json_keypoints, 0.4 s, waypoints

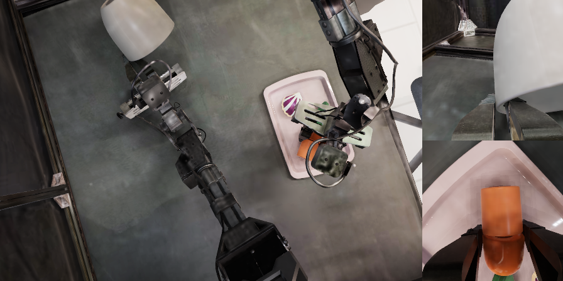R -119 54 22, 22 24 -94, 78 -63 2, 33. L 207 -228 49, 31 -95 -2, -95 -31 2, 6. Camera 98 30 745, -1 -5 -100, -96 29 0
{"right": {"points": [-145.7, 24.4, 134.8, -139.4, 70.4, 21.0, -98.2, 37.1, 22.1]}, "left": {"points": [169.3, -114.1, 51.8, 194.3, -232.1, 49.2, 218.9, -224.1, 48.7]}}

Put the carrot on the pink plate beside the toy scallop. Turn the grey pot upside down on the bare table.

{"right": {"points": [-144.4, 24.4, 135.5, -148.7, 78.7, 21.3, -86.5, 28.4, 23.0]}, "left": {"points": [168.2, -113.7, 44.0, 195.9, -230.7, 38.7, 214.9, -224.5, 38.7]}}
